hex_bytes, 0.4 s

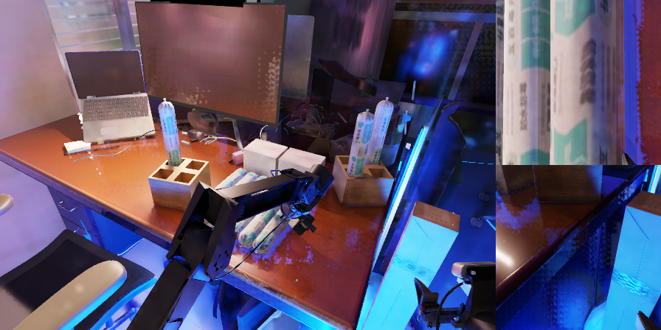R 381 503 360, -3 25 97, 100 1 2, 88. L 92 541 617, -17 75 64, 71 54 -45, 70. Camera 588, 0 53 85, 100 1 0

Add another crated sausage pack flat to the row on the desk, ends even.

8008008008008008000008766D85FA6F09A17692E8
